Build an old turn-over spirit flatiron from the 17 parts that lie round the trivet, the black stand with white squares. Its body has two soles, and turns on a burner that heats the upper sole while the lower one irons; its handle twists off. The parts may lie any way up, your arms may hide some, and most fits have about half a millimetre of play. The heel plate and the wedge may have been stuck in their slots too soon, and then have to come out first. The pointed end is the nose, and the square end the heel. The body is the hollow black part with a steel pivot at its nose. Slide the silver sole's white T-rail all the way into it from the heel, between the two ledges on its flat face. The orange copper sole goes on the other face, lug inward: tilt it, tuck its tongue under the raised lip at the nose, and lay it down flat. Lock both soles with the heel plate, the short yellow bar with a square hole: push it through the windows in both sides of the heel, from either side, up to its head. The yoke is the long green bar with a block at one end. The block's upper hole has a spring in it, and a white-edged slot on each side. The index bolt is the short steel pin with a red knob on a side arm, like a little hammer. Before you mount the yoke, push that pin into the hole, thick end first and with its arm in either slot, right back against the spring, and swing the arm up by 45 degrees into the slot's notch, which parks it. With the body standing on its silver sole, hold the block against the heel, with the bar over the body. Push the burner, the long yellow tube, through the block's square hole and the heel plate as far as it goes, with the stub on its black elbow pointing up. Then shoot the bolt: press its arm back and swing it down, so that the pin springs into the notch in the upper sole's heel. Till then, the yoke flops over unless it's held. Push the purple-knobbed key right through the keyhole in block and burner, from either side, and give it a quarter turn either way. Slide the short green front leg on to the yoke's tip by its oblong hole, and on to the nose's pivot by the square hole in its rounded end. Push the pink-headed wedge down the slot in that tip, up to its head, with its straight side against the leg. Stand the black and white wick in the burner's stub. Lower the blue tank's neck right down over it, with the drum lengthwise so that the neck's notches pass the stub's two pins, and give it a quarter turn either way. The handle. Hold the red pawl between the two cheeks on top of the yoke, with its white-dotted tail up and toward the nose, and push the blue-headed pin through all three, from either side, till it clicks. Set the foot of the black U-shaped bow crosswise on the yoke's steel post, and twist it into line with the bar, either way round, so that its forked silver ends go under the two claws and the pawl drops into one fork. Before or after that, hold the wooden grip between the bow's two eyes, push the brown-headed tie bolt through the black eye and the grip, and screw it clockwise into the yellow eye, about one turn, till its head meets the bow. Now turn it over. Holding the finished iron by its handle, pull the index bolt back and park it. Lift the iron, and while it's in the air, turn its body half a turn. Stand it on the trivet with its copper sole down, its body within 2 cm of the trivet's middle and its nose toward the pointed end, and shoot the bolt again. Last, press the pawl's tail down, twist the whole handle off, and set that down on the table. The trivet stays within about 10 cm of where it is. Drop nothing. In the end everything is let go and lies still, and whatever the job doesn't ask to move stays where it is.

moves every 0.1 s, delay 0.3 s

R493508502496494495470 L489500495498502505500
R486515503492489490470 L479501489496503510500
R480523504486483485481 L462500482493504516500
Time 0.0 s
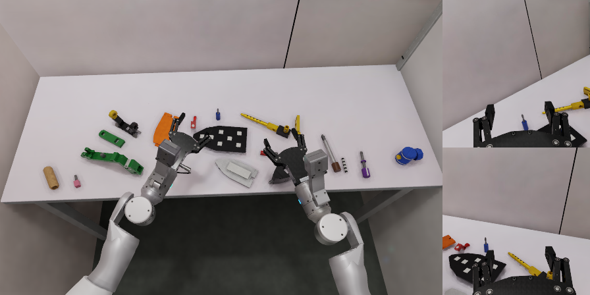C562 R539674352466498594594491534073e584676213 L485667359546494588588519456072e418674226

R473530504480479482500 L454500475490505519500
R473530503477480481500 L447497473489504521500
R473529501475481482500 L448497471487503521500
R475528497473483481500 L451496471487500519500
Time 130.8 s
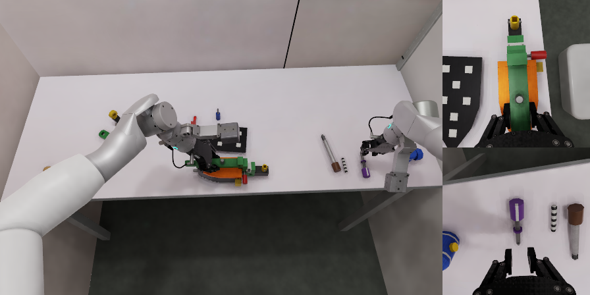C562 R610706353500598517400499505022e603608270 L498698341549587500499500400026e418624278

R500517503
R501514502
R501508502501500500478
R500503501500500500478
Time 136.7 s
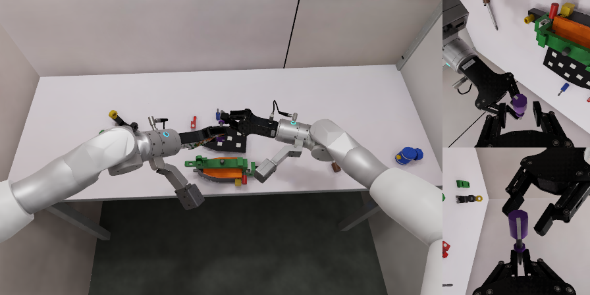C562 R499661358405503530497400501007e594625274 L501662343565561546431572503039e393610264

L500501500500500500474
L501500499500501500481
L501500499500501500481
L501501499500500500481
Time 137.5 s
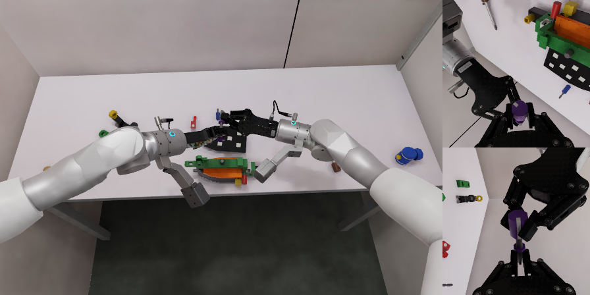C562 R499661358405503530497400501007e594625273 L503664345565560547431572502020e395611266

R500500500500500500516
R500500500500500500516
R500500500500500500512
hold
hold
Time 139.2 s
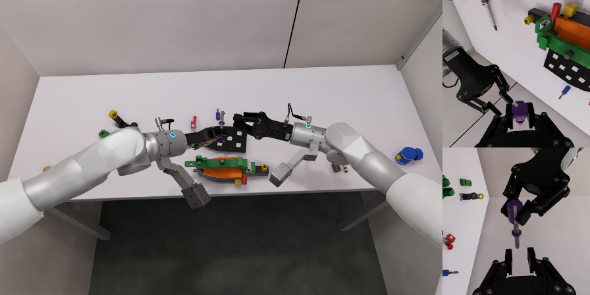C562 R508661356405503530498400502022e600623270 L503664344565560546431572502020e395611266

R501516539500516486512 L496509489498500501490
R500521548498521482500 L493518479496500502490
R498519540491520483500 L489532464494500504490
R497517531485519484500 L487540455492499505490
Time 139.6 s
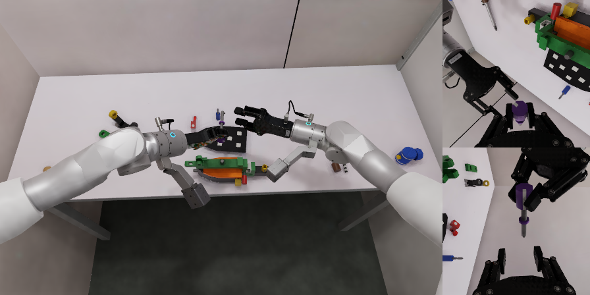C562 R510665364409511540489401502041e599622271 L503664344565561546431572502020e395611266

R498511515479515490500e489493508 L490544449492500506490
R496505501474511497500e490495507 L493544448493501506490
R497504491470512498500 L507543449499508509490
R496503486469512497500 L519543452506514512490
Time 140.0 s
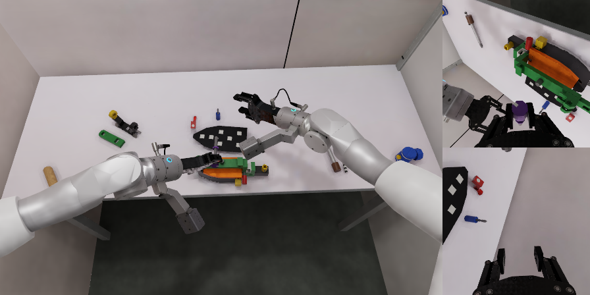C562 R511674379431541559469409527042e595618274 L498677329560568542426568496020e391614262

R492502479470513497500 L536535464513523511490
R493504477470515496500 L546530475517529511490
R491508469470515494500 L548531495512516503490e537526525
R491510466470515493500 L548536506505502494490e537539517
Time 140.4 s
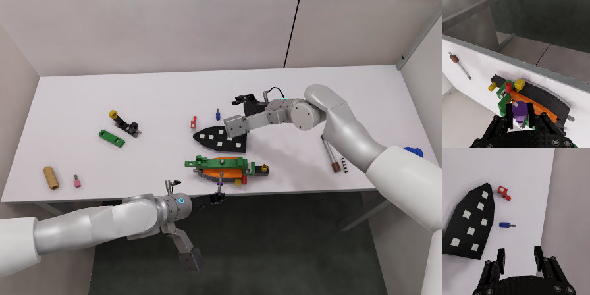C562 R510679374443569545475433570042e590615278 L502693311555574538418556511020e393618262

R491515460473514492500 L533532510497489488490
R494520458475514490500 L520523509492482485490
R497523461482509490500 L507517511492481487490
R498522470489504492500e489507503 L500514509493484490490
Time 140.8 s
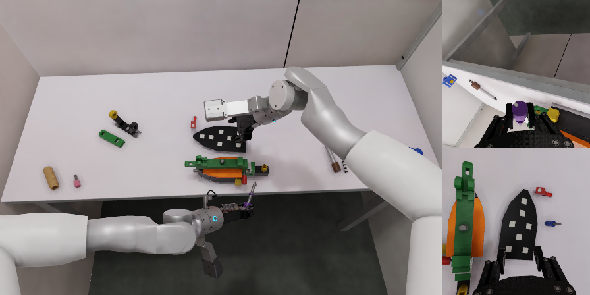C562 R507684360458589520491474596042e581612282 L521705310562568539421553532020e406628271

R500518478493501494500 L498510510495488493490
R498514484496500495500 L498508511496491495490
R500507492498500497500 L500504507498495497490
R500503497 L500502503
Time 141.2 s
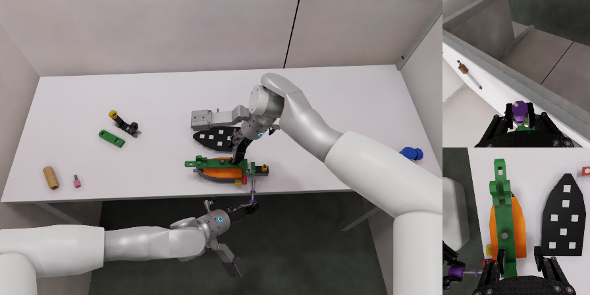C562 R506692345471596502501498600042e575612284 L524711315562562548427568507020e409639268

hold
hold
hold
hold
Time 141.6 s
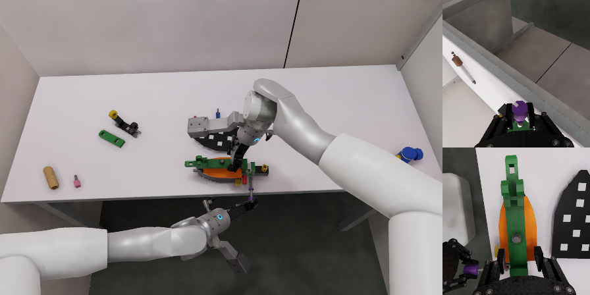C562 R506695343474597500501500600042e574613284 L524712317561561550429570501020e410641267

R499509498502499499500
R497516497504499499500
R497512496502500500460
R499504498500500500460
R500499500500500500473
R500499500500500500475
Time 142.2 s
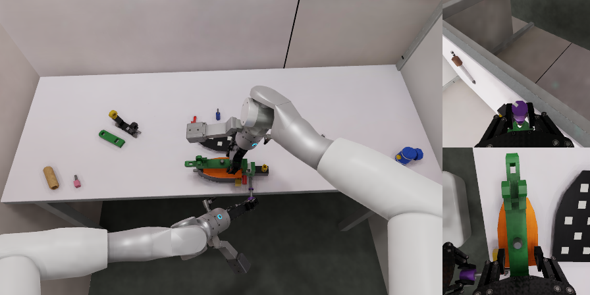C562 R505698342475597503500497600035e574615284 L524713317561561550429571500020e410641267

R500499500500500500475
R500499500500500500475
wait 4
L500501502502500499490
L500501505505499499490
L499503503503499500490
L500503499
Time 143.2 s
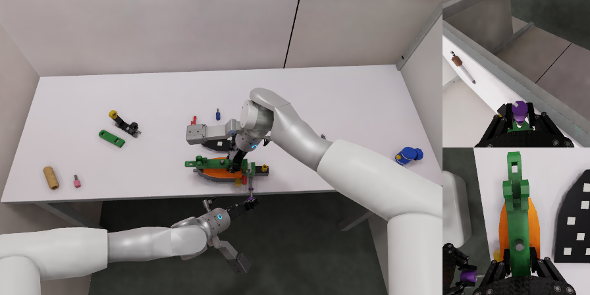C562 R505699342475597503500497600026e574615284 L524712318561560551430571501020e410641267

L499501502
L500500505
L500499507
L500498508
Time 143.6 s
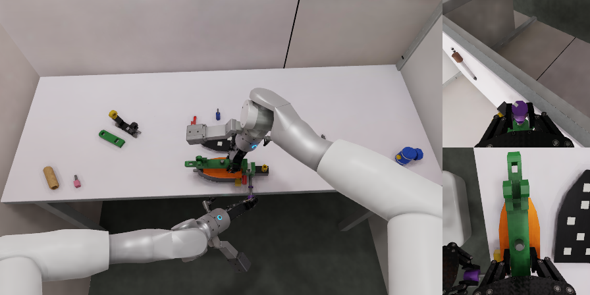C562 R505699342475597503500497600026e574615284 L524713319561558553430571503020e411642267

L499499507
L499500504
L499500502
hold
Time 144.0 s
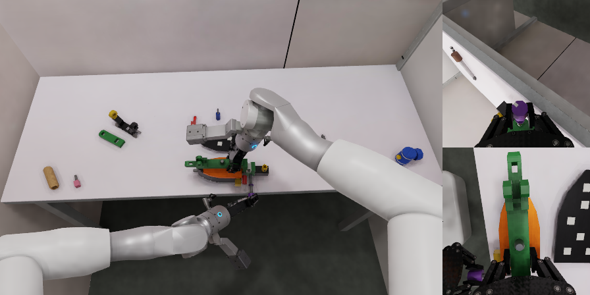C562 R505699342475597503500497600026e574615284 L524713321562558553430572503020e411642267

hold
L499499509
L499499517
L499499518
L499499516
L499499509
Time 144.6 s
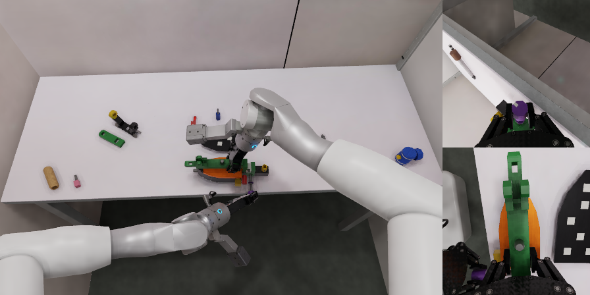C562 R505699342475597503500497600026e574615284 L524713323562558553430571503020e412642268

L499499504
hold
hold
L500500501501500506490
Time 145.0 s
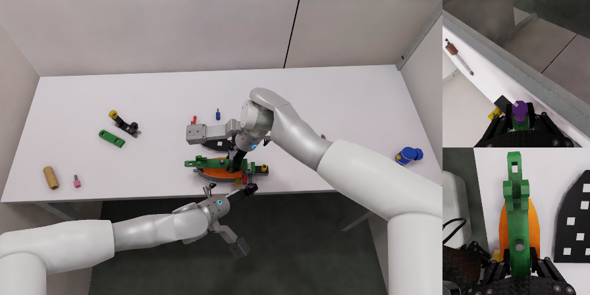C562 R505699342475597503500497600026e574615284 L524713328561558553430571503020e413641269

L499500501501500513490
L499500500500499516490
L499500500500499516490
L499500500500500517490
L499500501501500517490
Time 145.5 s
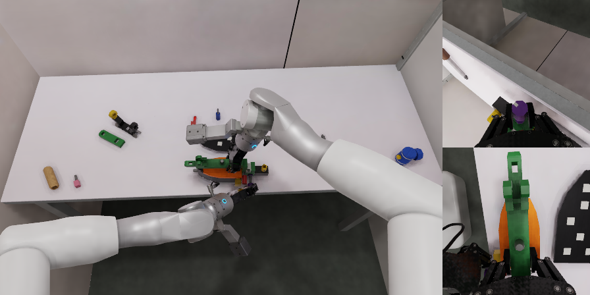C562 R505699342475597503500497600026e574615284 L524713328554565553422562503020e416639272

L500499501501499517490
L500499501500499517490
L500499501500500517490
L499499501501500517490
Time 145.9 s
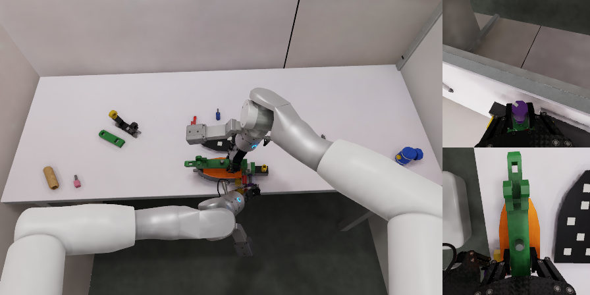C562 R505699342475597502500497600026e574615284 L523713328535576554409541502020e425634277

L499499501501499517490
L500499502500499517490
L500499502500500514490
L500499502501500511490
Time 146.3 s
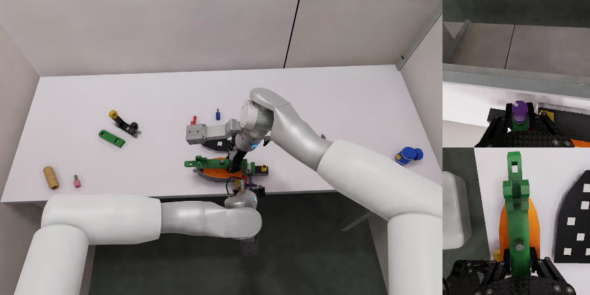C562 R505699342475597502500497600026e574615284 L522713328515583554401517500020e438630281

L500499501501500506517
L500499501500500502517e506495501
L500499500500500501514
hold
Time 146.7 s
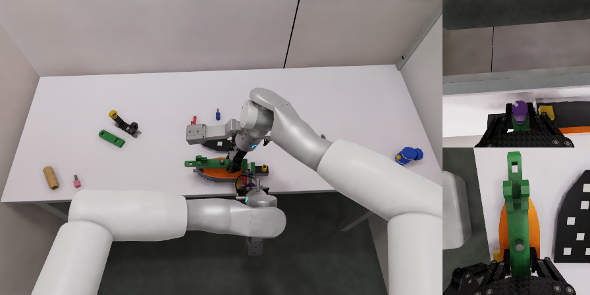C562 R505699342475597503500497600026e574615284 L522713328499584555400499500021e449628282

hold
hold
hold
L500492494
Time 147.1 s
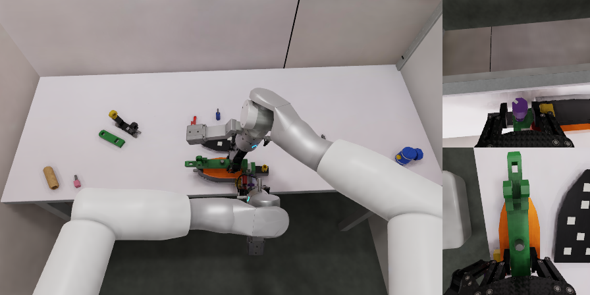C562 R505699342475597503500497600026e574615284 L522713328498584555400498499035e449626282

L501482488
L501486491500501489500
L500495496500502479500e457495501
L494501498500501476500e447502495
L494501498500501475500
L494504496499501473500
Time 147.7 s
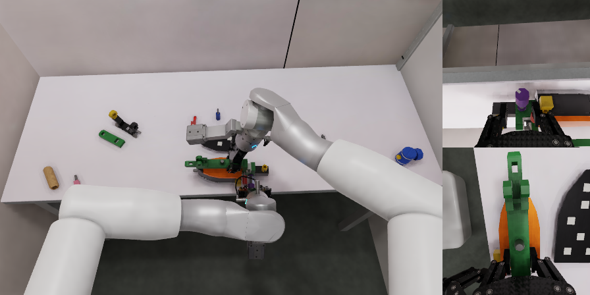C562 R505699342475597503500497600026e574615284 L523708326507583555400508500035e443625283

L494504496499501473500
L493505496499501475500
L493505497499501477500
L495504498499500488500
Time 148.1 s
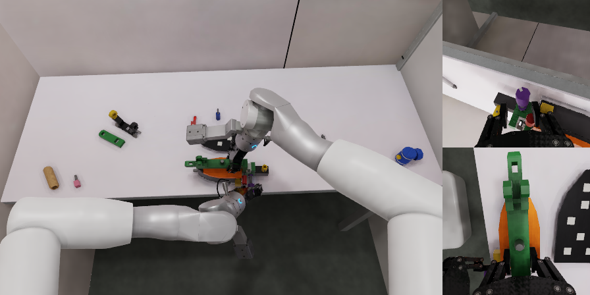C562 R505699342475597503500497600026e574615284 L522708326540574555411546503035e422629278

L496504499
hold
hold
hold
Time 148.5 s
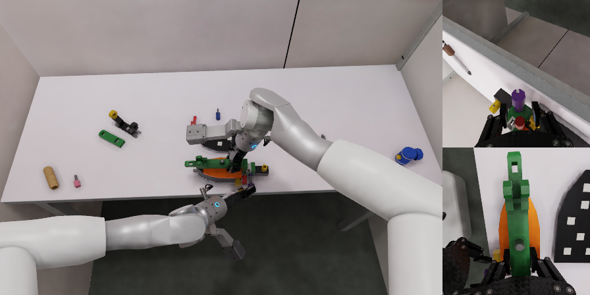C562 R505699342475597503500497600026e574615284 L520709326557562554425566503035e410635271

hold
L500501499500500496500
L499501499500500492500
L496503500499500495500
L497502501
L504503505
L508508509
